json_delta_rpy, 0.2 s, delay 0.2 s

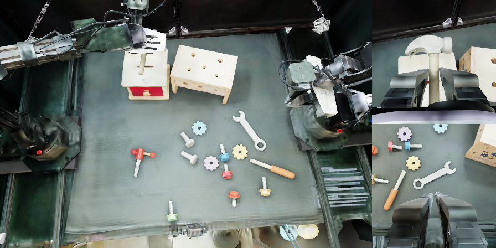R 0 -278 233, -1 42 -91, 100 0 -1, 3. L 234 111 209, 56 -10 -82, -18 -98 -1, 15. Camera -244 20 825, 33 -2 -94, -8 -100 0

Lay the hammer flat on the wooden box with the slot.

{"right": {"grip": 0.04}, "left": {"position": {"x": -0.8, "y": -0.1, "z": -19.0}, "grip": 0.00}}
